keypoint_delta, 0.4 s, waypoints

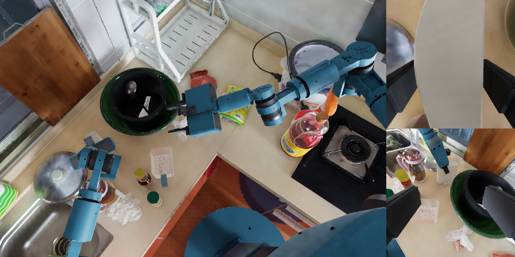R -66 792 358, -84 54 -2, -12 -15 98, 72. L -353 974 314, -22 91 36, 85 0 52, 63. Camera 1074, 0 92 38, 100 0 0

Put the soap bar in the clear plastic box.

R500500500500500500500500500 L507451492505500503497500499
